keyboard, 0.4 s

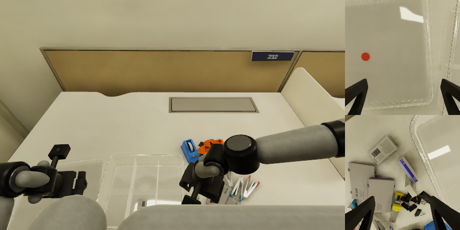R 85 539 202, 3 99 -10, -88 7 46, 68. L -322 535 224, -3 94 35, 100 1 7, 89. Base. Camera 653, 0 70 71, 100 0 0

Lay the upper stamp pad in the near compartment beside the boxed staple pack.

R> d49 f8 w2 i3 e7 l2 z2
